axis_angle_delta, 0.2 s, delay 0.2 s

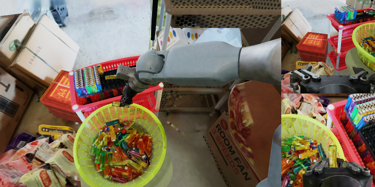R 536 33 710, 21 36 -91, 92 -39 5, 21. L 298 456 720, 76 -29 -59, -37 -93 -2, 104. Camera 132 71 1378, 53 -17 -83, -31 -95 0

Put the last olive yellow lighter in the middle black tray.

right position: 11.8 0.0 1.5; rotation: -0.04 -0.18 0.98 6.9; gripper: 0.8
